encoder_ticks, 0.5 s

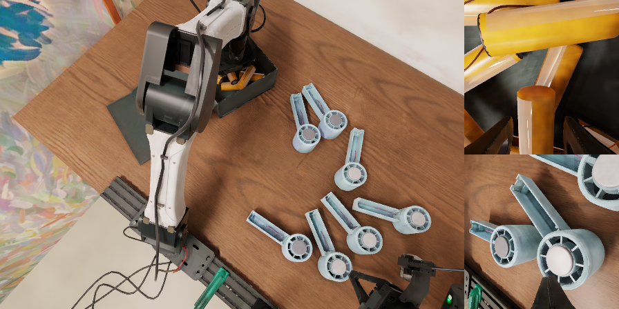R joints 23 51 27 -33 -32 21, 169 -87 103, 22 65 -73, 25 -76 -60, 0. L joints 17 126 98 -53 -7 -41, 427 417 38, 10 17 -98, 86 -50 0, 36. Camera 57 118 704, 26 21 -94, 61 -79 -1
2310,2632,2350,1678,1684,2292,0,2244,3487,3167,1444,1966,1586,36

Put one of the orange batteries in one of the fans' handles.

2310,2632,2350,1678,1684,2292,0,2242,3491,3170,1441,1964,1596,20
